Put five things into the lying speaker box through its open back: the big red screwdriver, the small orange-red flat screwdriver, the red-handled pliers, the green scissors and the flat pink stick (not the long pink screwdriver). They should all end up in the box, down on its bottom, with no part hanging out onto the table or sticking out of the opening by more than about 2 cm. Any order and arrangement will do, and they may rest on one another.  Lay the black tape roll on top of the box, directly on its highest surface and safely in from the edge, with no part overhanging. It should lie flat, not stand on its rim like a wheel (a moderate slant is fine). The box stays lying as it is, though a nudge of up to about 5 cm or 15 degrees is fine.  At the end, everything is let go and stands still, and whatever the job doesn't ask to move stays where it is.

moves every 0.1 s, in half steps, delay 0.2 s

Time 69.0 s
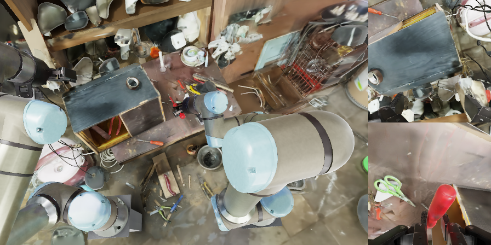C562 R488713382452577542429494430023 L398637363497587549400501493087

R532526380505490495490
R518520424503494496490
R508510467
R501502492
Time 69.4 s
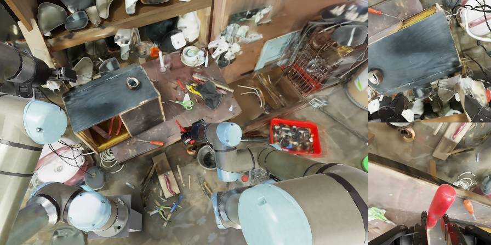C562 R496717355452577541435500424023 L398637363497587549400501493087

hold
hold
hold
hold
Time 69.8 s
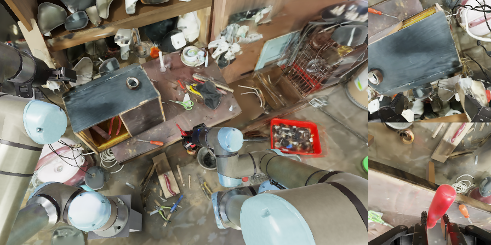C562 R497718352452577541436500424023 L398637363497587549400501493087

R488500498500496502490
R452496493502484502490
R401492484503470505490
R353494467505456507490
R325502444504450509490
R315514420504448511490
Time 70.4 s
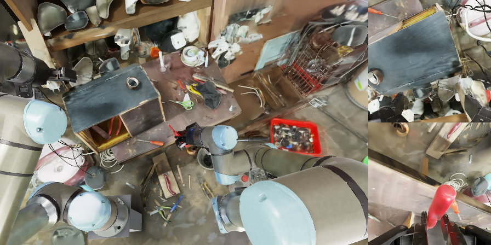C562 R486717351446576536445500416023 L398637363497587549400501493087

R326522406503452509490
R358528407501460508490
R407520430501472504490
R459512466501488504490
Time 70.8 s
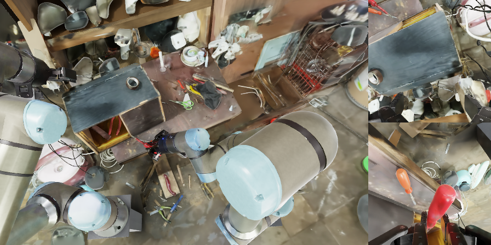C562 R454720337433572519473500404023 L398637363497587549400501493087

R490502490
hold
hold
hold
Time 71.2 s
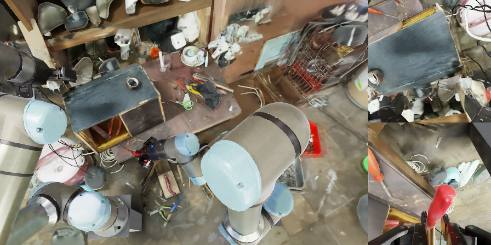C562 R445721330430570513482500402023 L398637363497587549400501493087

hold
R492500509498512498490
R483500517500524500490
R478500520500528500490
R478500520500528500490
R478500522500530500490
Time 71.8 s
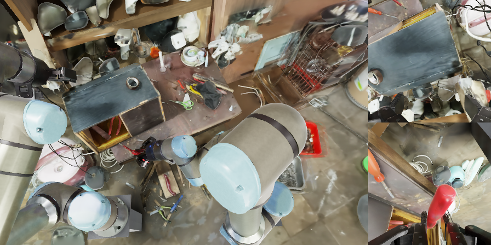C562 R444722332432570519473500404023 L398637363497587549400501493087

R478498520500528500490
R478500518500528500490
R476498520500530500490
R478500520500528500490
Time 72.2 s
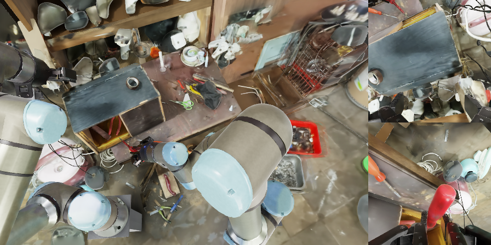C562 R440722336436570531456500410023 L398637363497587549400501493087

R480500521500528500490
R480500521500530500490
R478500518500530500490
R478500520500528500490
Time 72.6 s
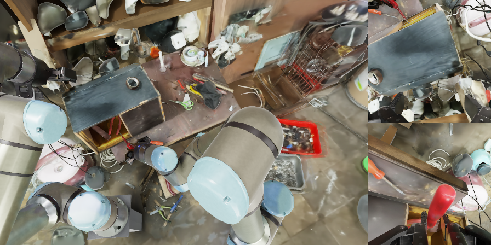C562 R436722340444570544438500421023 L398637363497587549400501493087

R478500520500528500490
R478500520500528500490
R478500518500530500490
R478500520500530500490
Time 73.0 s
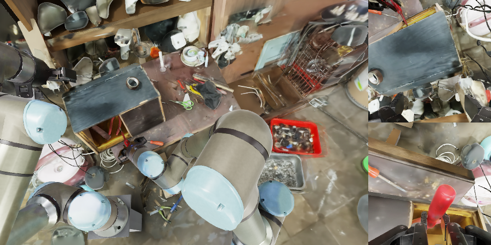C562 R432722343452570552427500432023 L398637363497587549400501493087

R478500518500528500490
R480500521500528500490
R478500520500530500490
R480500519500528500490
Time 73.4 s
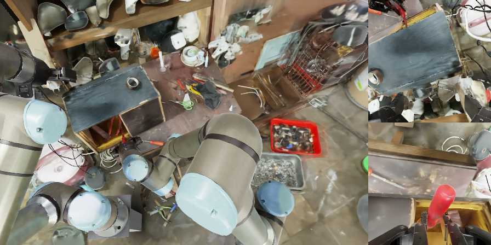C562 R428722347463571561414500448023 L398637363497587549400501493087

R480500519500528500490
R480500521500528500490
R476500520500530500490
R478500520500526500490
